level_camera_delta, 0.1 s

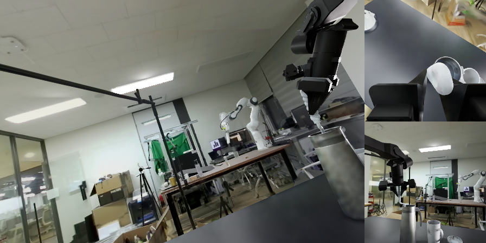R 378 -5 466, -30 81 51, 78 -10 62, 11. Camera 292, 7 -20 98, 94 34 0

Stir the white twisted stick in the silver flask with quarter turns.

R501499496499482496489
